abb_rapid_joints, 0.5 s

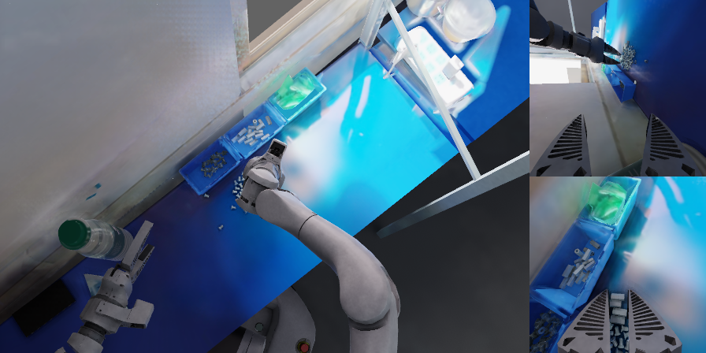R joints 44 -11 -119 -85 160 0 -52, 591 64 20, 40 8 -91, -5 -99 -10, 34. L joints 150 78 -2 -165 43 71 35, 281 255 150, 93 0 -37, -37 2 -93, 119. Camera 271 -54 1393, 20 8 -98, 38 -93 0
T_ROB_R: MoveAbsJ [43.6,-11.0,-119.5,-84.9,160.3,-0.2,-52.5], vmax, fine, tool0;
T_ROB_R: g_MoveTo 34.5;
T_ROB_L: MoveAbsJ [149.6,77.9,-2.0,-165.5,43.2,71.4,34.5], vmax, fine, tool0;
T_ROB_L: g_MoveTo 119.2;

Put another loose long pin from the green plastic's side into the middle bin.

T_ROB_R: MoveAbsJ [43.6,-11.1,-119.5,-85.1,160.3,-0.2,-52.4], vmax, fine, tool0;
T_ROB_R: g_MoveTo 18.1;
